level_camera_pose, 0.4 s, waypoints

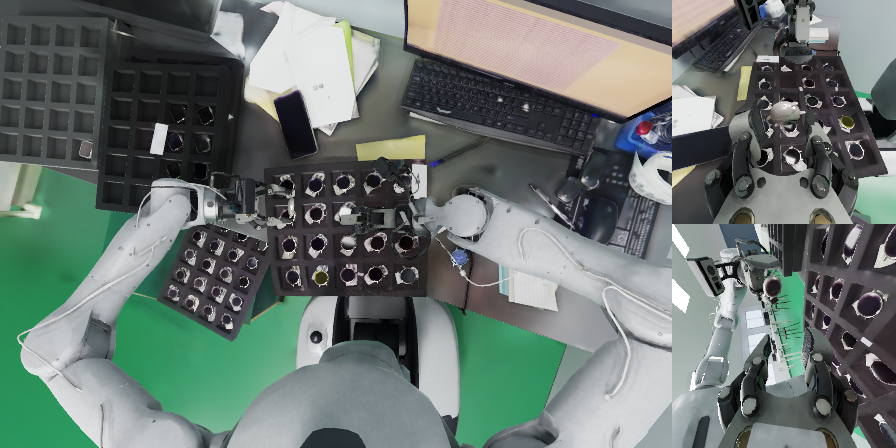R -104 835 4, -96 28 -1, 28 96 0, 43. L -237 841 33, 94 34 0, 0 -1 -100, 50. Camera 991, -15 99 -1, 99 15 0
R474709251404528499528596500043 L441710258594534500500499400050

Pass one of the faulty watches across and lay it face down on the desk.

R487713246422563499563578502042 L422718274566575501501500400044
